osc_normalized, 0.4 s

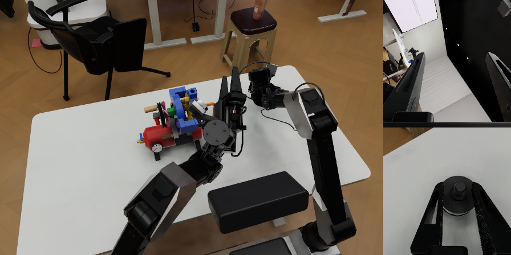R 576 -394 46, 68 -56 -47, -63 -77 1, 30. L 385 -119 342, 87 -29 40, -45 -12 89, 64. Camera -51 109 805, 55 -16 -82, -27 -96 0

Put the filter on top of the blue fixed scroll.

[0.001, -0.001, 0.003, 0.000, 0.000, 0.000, 0.38, 0.000, 0.000, 0.000, 0.000, 0.000, 0.000, -0.38]
